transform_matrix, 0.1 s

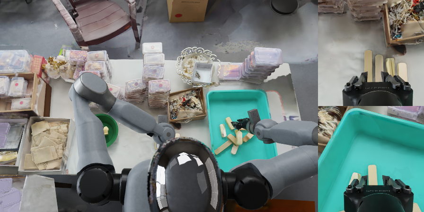R 362 -398 78, 41 14 -90, 34 -94 1, 37. L 279 23 96, 24 1 -97, -1 -100 -1, 35. Camera -19 49 1329, 35 -1 -94, 0 -100 1
right matrix: 0.849 0.335 0.408 0.362 0.306 -0.942 0.138 -0.398 0.431 0.008 -0.902 0.078; gripper: 0.037
left matrix: 0.972 -0.007 0.235 0.279 -0.009 -1.000 0.008 0.023 0.235 -0.010 -0.972 0.096; gripper: 0.035

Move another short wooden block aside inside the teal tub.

right matrix: 0.869 0.236 0.436 0.338 0.213 -0.972 0.102 -0.402 0.447 0.004 -0.894 0.089; gripper: 0.045
left matrix: 0.968 -0.007 0.252 0.278 -0.009 -1.000 0.010 0.059 0.252 -0.012 -0.968 0.102; gripper: 0.034
